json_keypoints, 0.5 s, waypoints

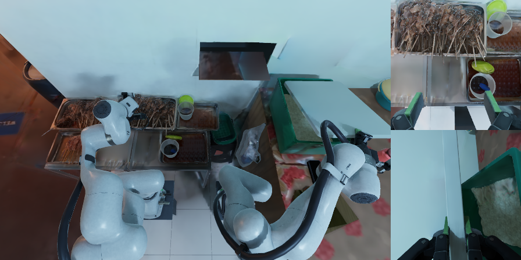R 185 -744 403, 84 -48 -26, -28 3 -96, 23. L 344 315 272, 44 -1 -90, 2 -100 2, 91. Camera -172 -19 1125, 46 0 -89, 0 -100 0
{"right": {"points": [84.6, -686.7, 434.2, 191.2, -745.1, 423.9, 179.0, -743.8, 382.2]}, "left": {"points": [290.7, 316.2, 379.3, 344.7, 259.4, 272.9, 342.4, 370.0, 270.2]}}

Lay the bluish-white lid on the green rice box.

{"right": {"points": [68.8, -672.4, 326.3, 175.9, -727.3, 327.6, 174.3, -727.4, 307.5]}}
